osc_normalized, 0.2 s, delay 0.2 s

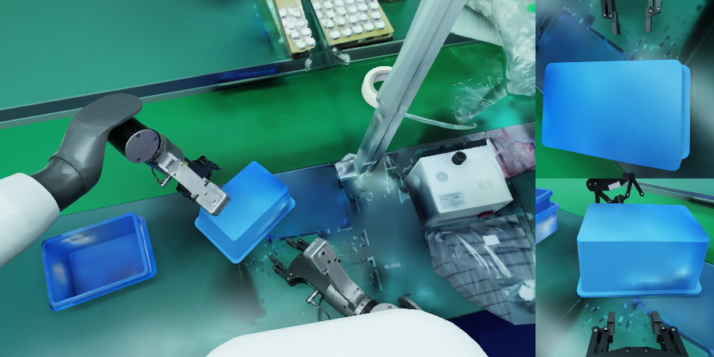R 312 -54 35, 76 50 -41, 55 -84 0, 44. L 482 75 75, 0 -37 -93, -59 75 -29, 0. Camera 107 28 833, 43 -10 -90, -22 -97 0

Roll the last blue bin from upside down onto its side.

[0.013, 0.019, 0.002, 0.001, 0.000, 0.011, -0.26, 0.013, -0.024, -0.001, -0.010, 0.012, 0.004, 1.00]
